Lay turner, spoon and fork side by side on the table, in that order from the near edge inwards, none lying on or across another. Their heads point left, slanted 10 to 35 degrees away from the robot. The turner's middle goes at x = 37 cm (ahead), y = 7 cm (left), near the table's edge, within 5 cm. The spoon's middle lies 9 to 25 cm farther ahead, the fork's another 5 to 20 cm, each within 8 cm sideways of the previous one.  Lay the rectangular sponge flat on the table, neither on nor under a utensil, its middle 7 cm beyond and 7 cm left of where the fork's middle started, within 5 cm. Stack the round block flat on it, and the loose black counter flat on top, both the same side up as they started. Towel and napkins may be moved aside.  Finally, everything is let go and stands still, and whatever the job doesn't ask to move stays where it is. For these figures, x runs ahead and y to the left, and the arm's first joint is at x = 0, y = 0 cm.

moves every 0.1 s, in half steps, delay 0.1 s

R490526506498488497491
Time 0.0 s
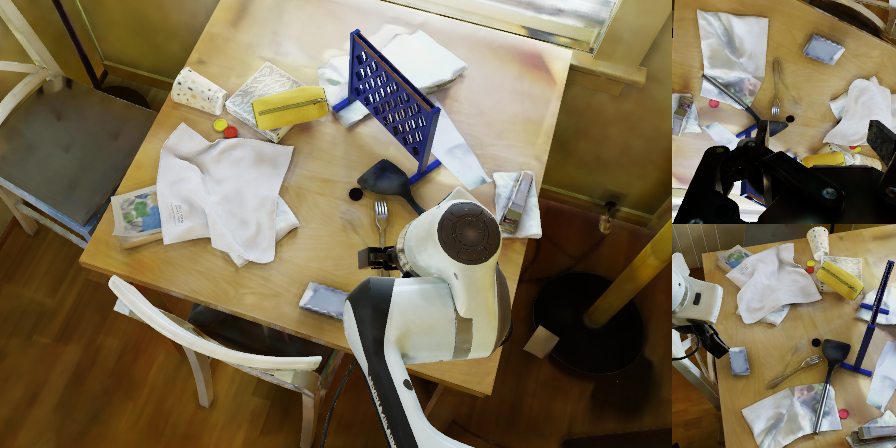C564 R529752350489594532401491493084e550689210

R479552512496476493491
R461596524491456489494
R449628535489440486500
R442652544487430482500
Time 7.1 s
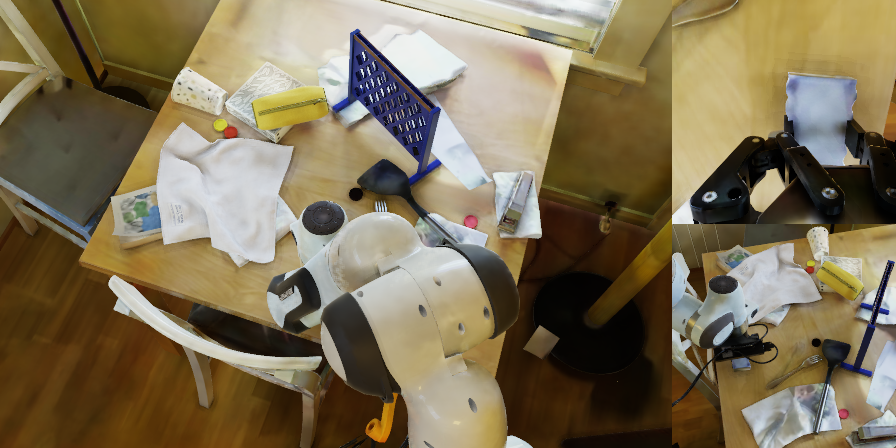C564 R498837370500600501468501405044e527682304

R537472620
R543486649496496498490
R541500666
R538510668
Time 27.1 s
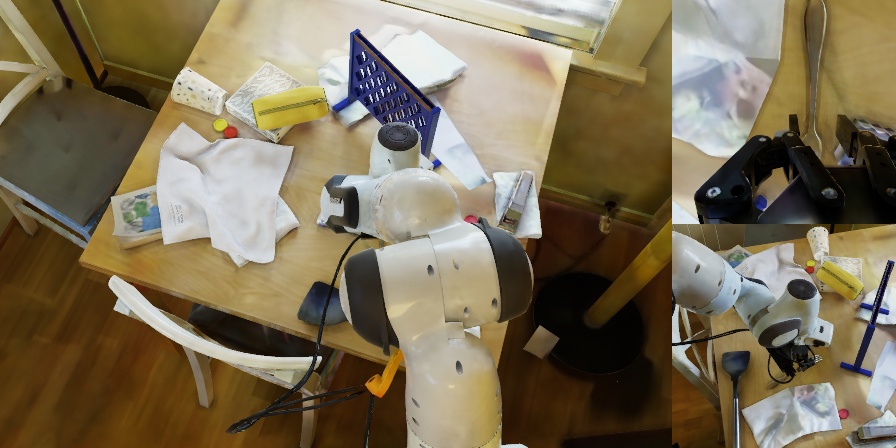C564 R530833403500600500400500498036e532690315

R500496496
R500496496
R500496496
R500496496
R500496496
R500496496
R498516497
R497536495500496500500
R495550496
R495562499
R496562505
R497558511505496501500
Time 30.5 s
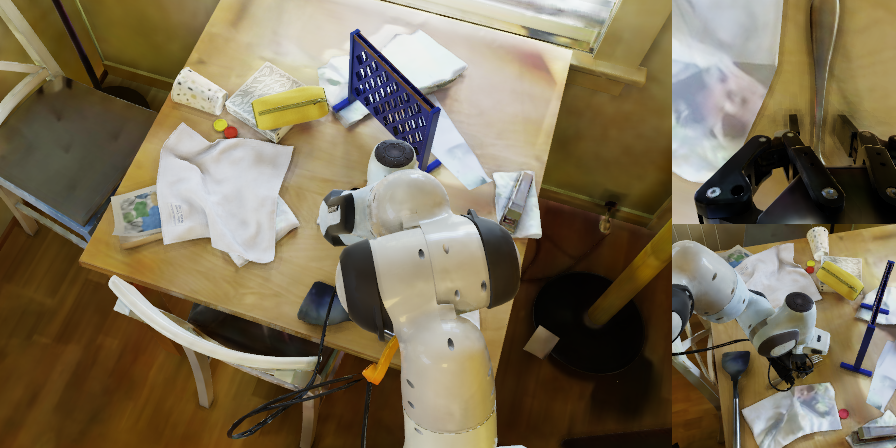C564 R529844403500600500400500496036e531696321

R500496496498500501464
R500496496500500500467
R501498495498500501476
R501500495498500501485
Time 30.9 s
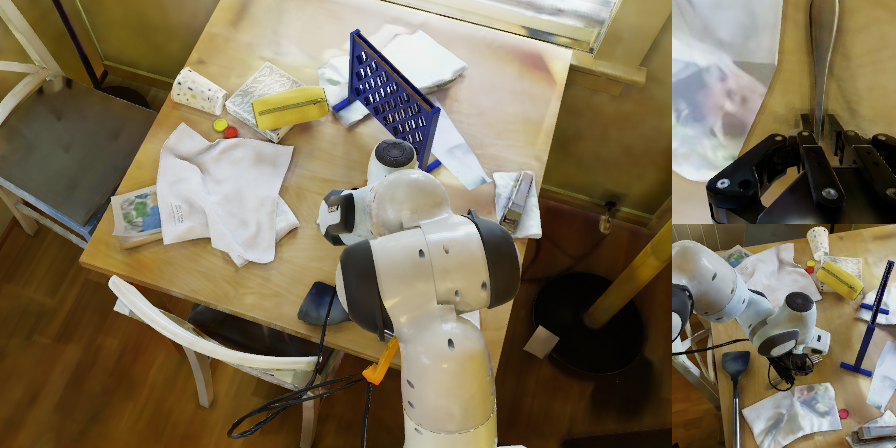C564 R529844403500600500400500496011e531696321

R501500495498500501493
R500500496498500501493
R499500494498500501493
R499500494
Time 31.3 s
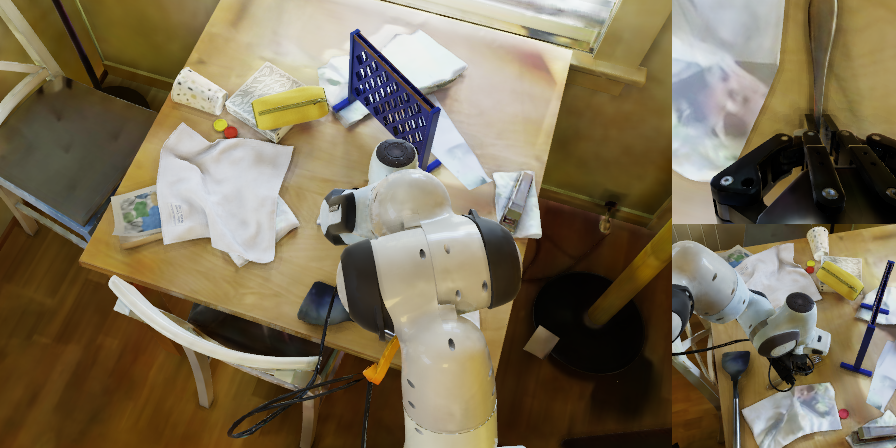C564 R530844403500600500400500496007e532696321

R499500494
R500500496
R499500498
R499500498
hold
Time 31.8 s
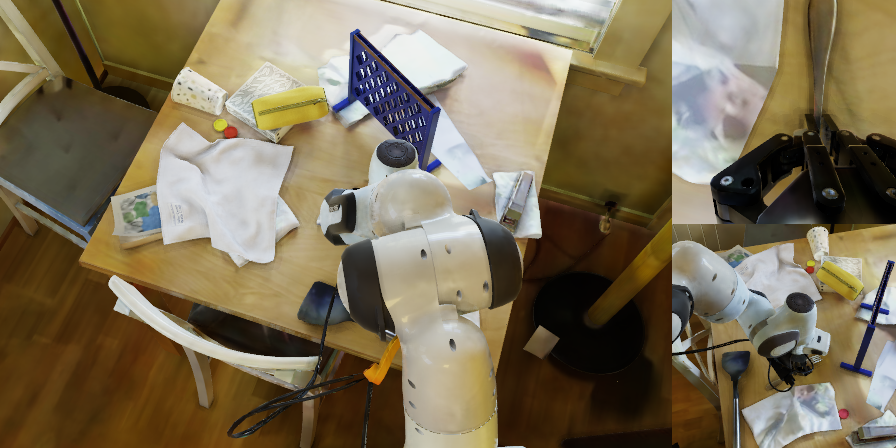C564 R529844402500600500400500496007e532694320

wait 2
R500468500502498499493
R501436502502496499493
R490420499502468499493
R484416496501442497493
R464438487501420497493
R446462481501412497493
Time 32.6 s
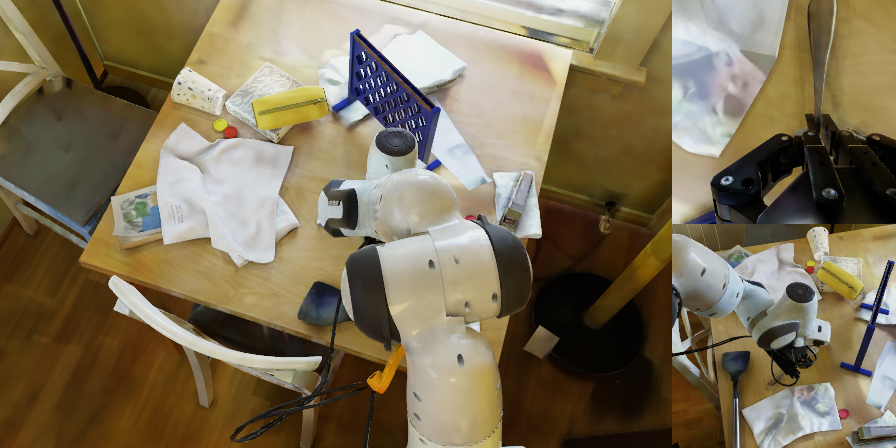C564 R527835403499600500402499480007e533691317

R433484477502408496493
R426498477502406496493
R430504481502410496493
R438506486502414496493
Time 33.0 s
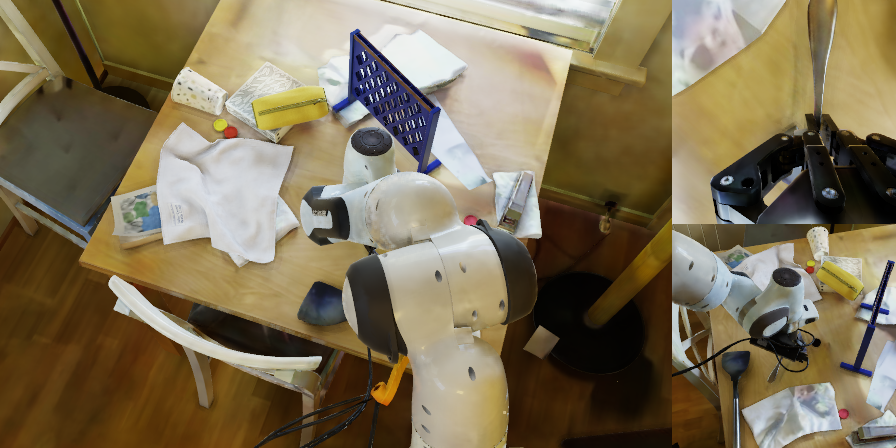C564 R515831398498600499421498438007e533688313

R460512496505426497493
R478520502505436497493
R495532508505450497493
R502542515506462499493
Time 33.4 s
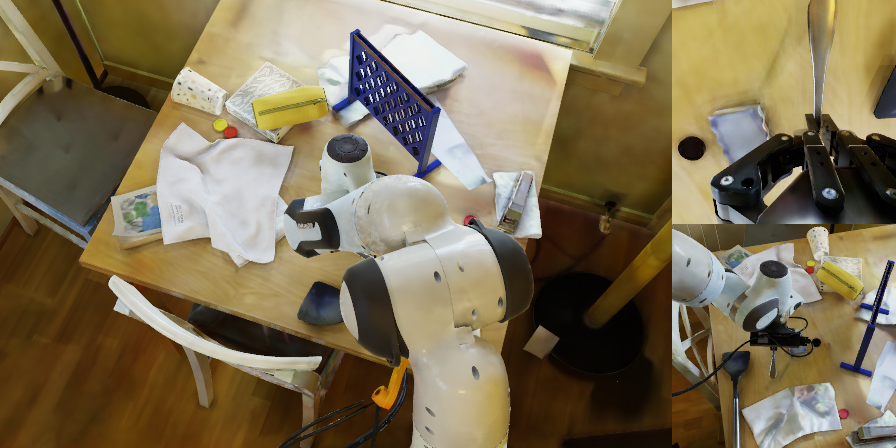C564 R508832395499600497452497412007e532688313

R504550519506476499493
R502556522506486499493
R500552523506494499493
R498548524506496499493
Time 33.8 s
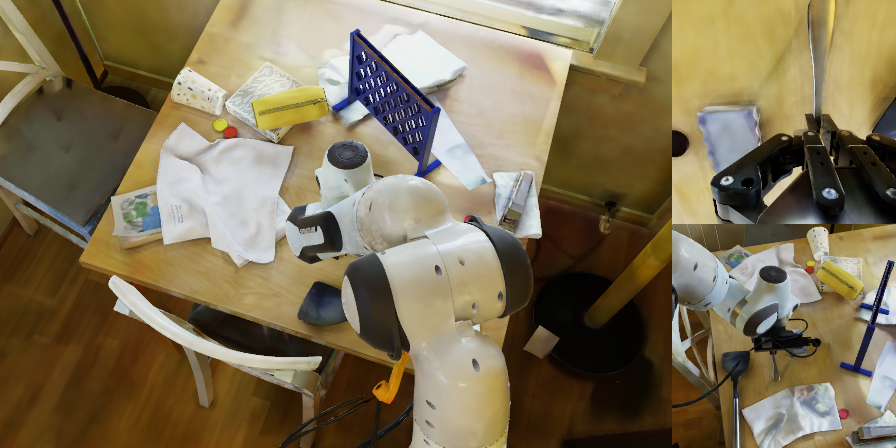C564 R508837394500600497460497408007e533690315

R498540527509498499493
R497534530509498499493
R498528532509498499493
R500526531506498499493
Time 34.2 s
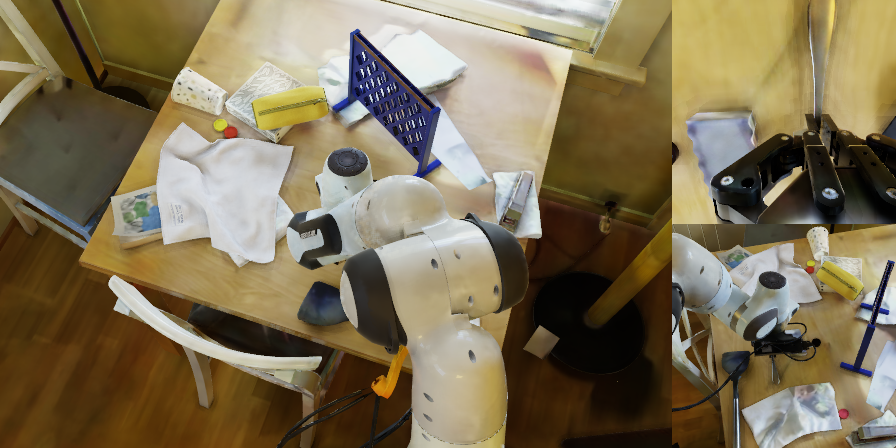C564 R508841393499600497460497408007e532692317

R500522531506498499493
R500520531508498498493
R500518531508498498493
R499516529508498498493
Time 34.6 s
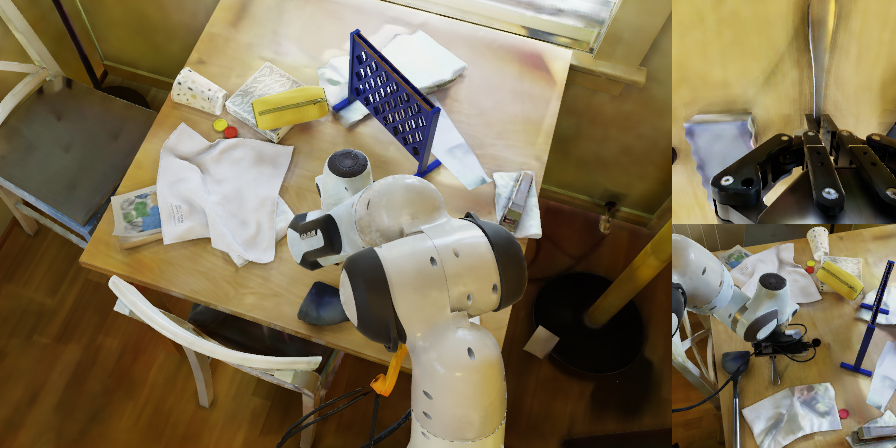C564 R508842393499600497461497408007e532692318

R499516529506498499493
R499516529506498499493
R499514526506500499493
R500512519
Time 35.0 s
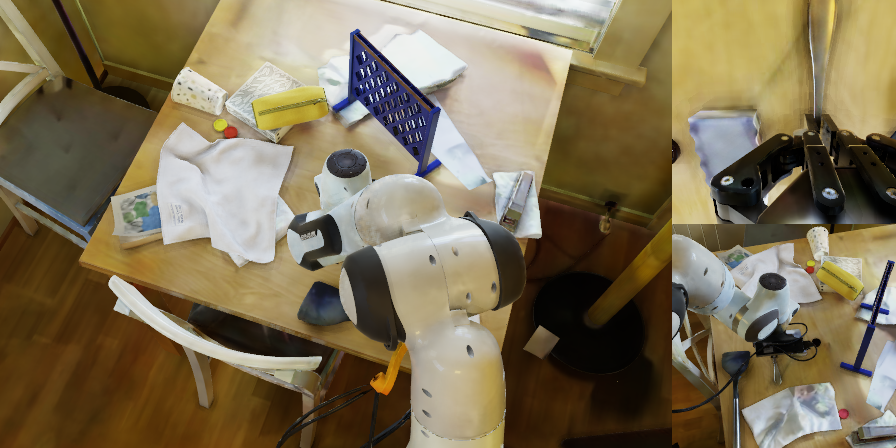C564 R508842395500600499462499408007e532693319

R500508512
R500502504
hold
R502498496
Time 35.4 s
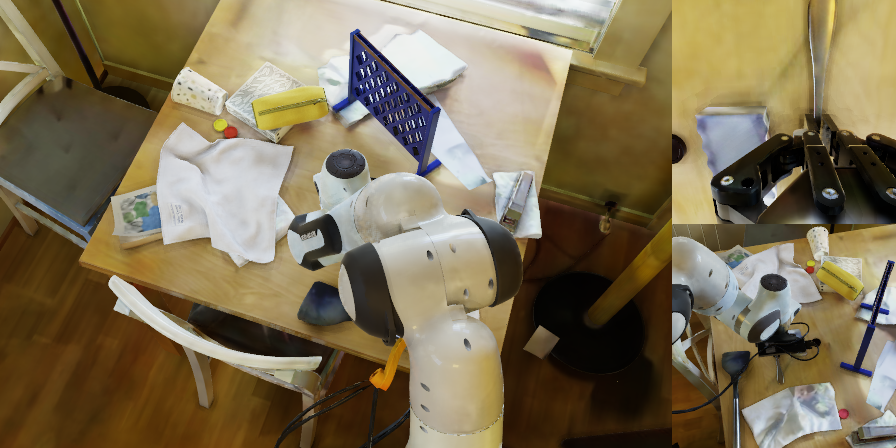C564 R508844397500600500462500408007e532695321

R502498496
R502498496
R500498496
R500498496
R500498496
R500498496
R500498496
R500498496500500500527
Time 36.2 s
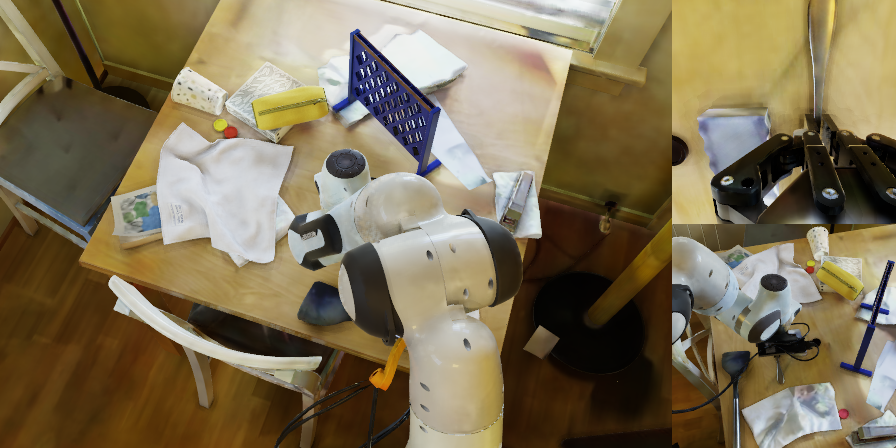C564 R508844398500600500461500408007e532695321

R500498496500500500527
R500498496500500500525
R501498497500500500517
R501496497500500500509
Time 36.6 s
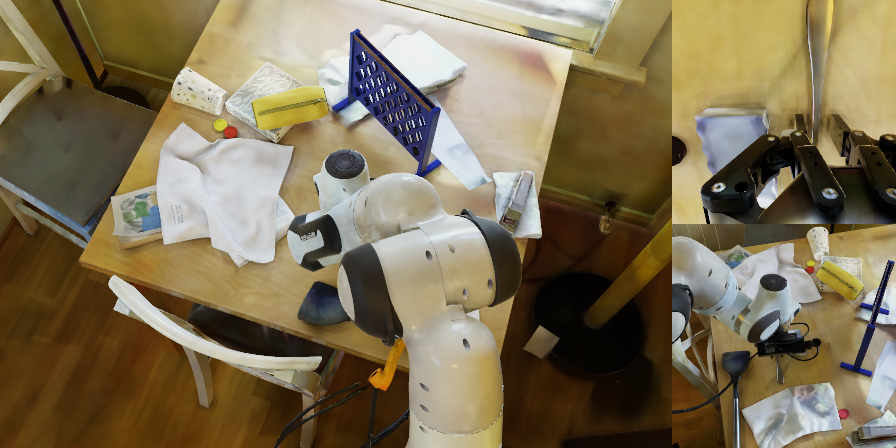C564 R508844397500600500461500408029e532695320

R502496499
R502496499
R502496499
hold
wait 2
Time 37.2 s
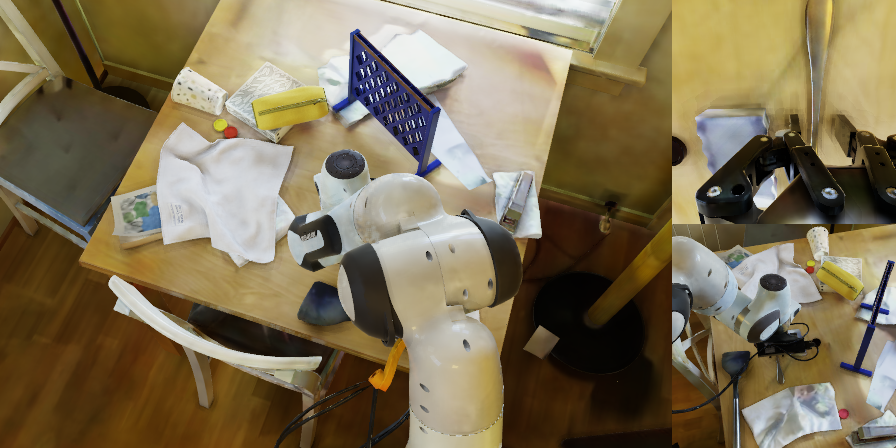C564 R508844397500600500461500408034e532695320

hold
hold
R500468500
R500436500
R489398502500510500500
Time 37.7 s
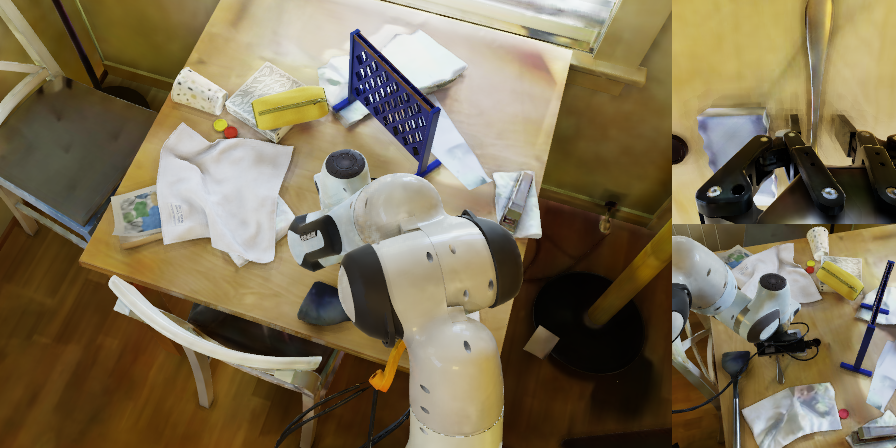C564 R508842397500600501461501408034e532693319

R480372498497520499500
R455378499496528500500
R432394499494530501500
R393430508495532503500
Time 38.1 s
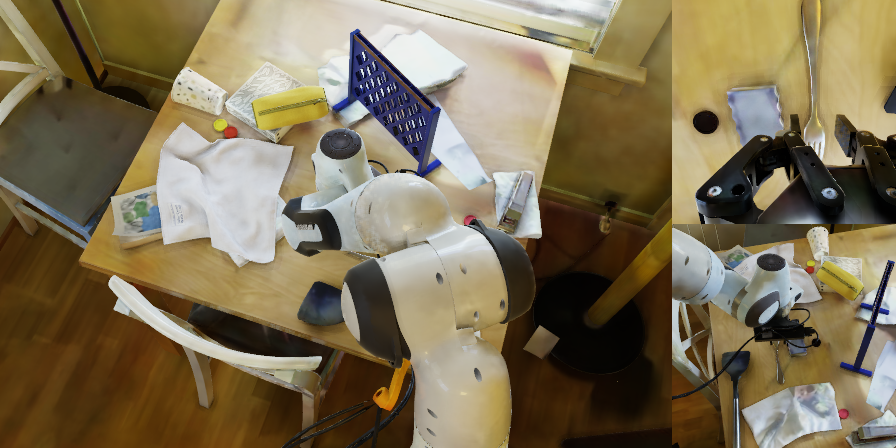C564 R506826400501600503453503412034e532687312

R365460520493534504500
R336488533492536502500
R319504544492538502500
R309516554492540502500
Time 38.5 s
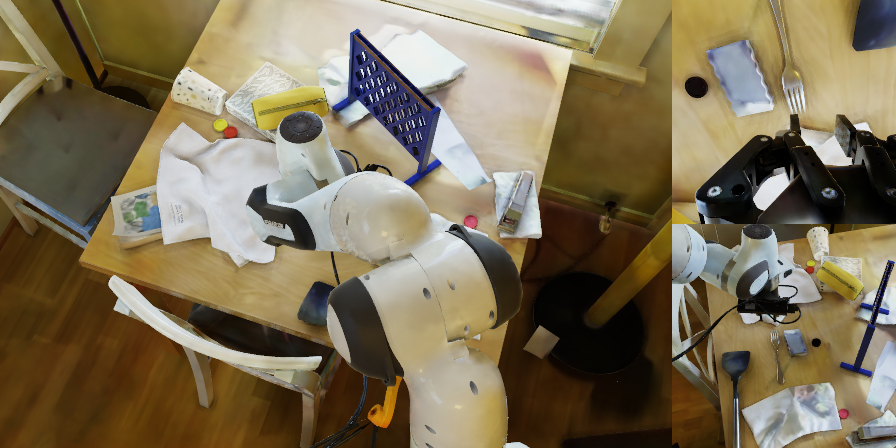C564 R488817401501600504439503421034e527686309

R307524560492540502500
R315528562491538501500
R324528561491536501500
R347526557491532501500
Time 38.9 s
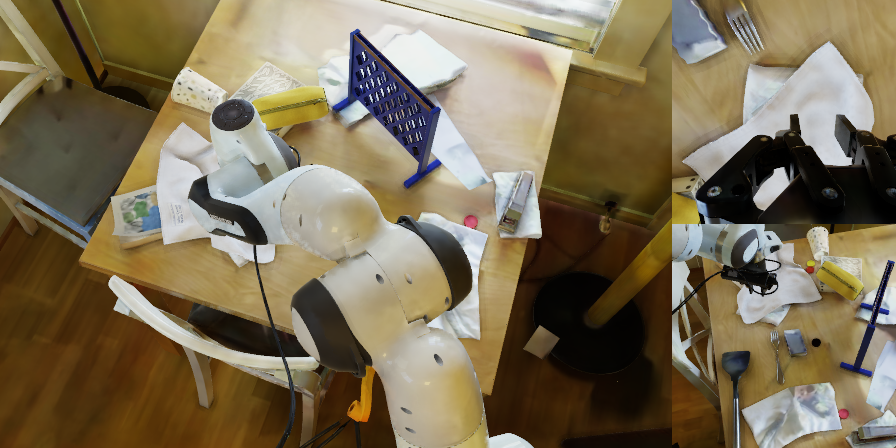C564 R460816406500600503426502433034e516695314

R369526553493528500500
R398524545493522500500
R421522536493518500500
R450522525491512501500
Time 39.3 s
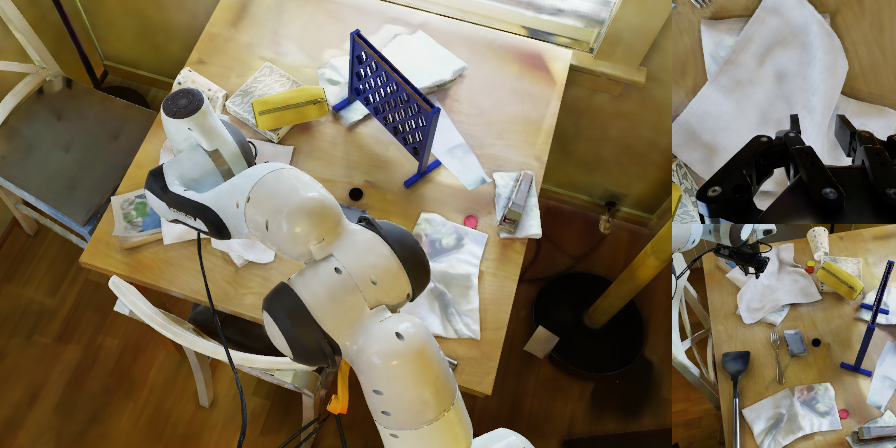C564 R442817412501600503418502443034e507706319

R470520516492508502500
R485518509492504502500
R490516503493502500500
R493514500493502500500
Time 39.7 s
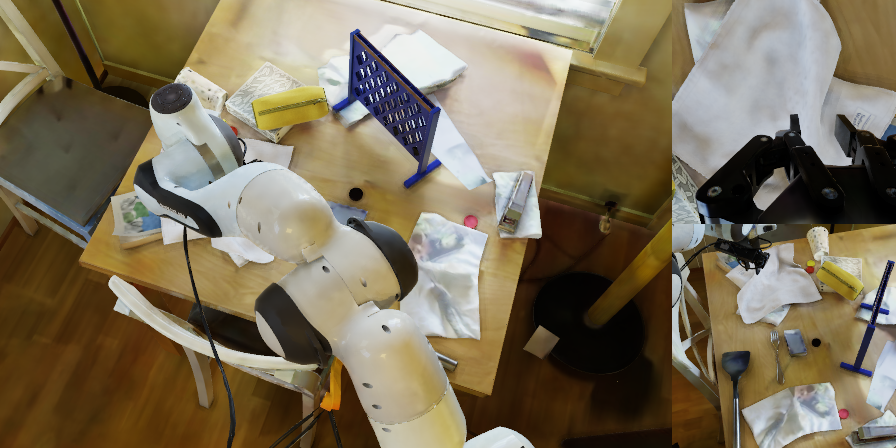C564 R438818415500600504416502446034e504711321

R493514497491502501500
R493512500494502501500
R494508501
R495504503
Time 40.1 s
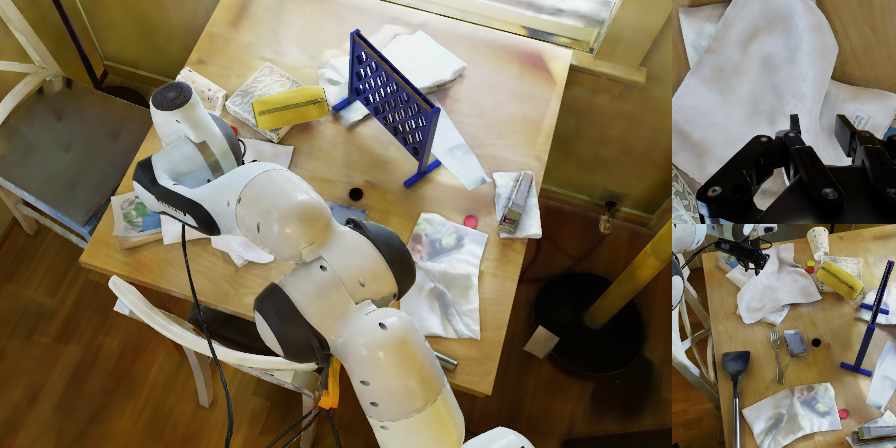C564 R438819414500600500415500447034e504712322

hold
hold
hold
R503498498
